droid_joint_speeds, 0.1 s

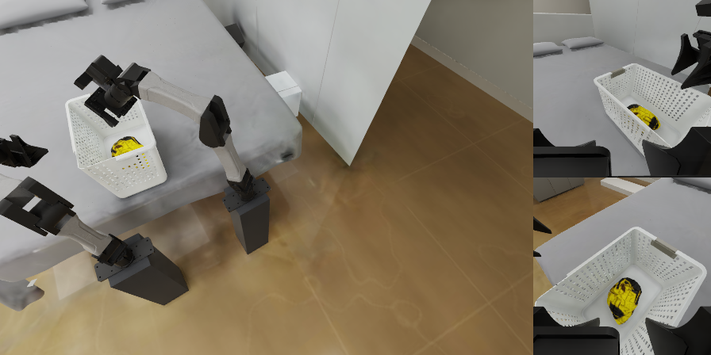R joints 40 102 119 -58 0 0, 342 42 297, 57 48 -66, 65 -76 0, 72. L joints 33 91 98 -71 67 61, 344 307 292, 65 -67 -35, -71 -70 2, 74. Camera -477 -45 962, 44 -28 -85, -53 -85 1

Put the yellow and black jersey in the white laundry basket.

done
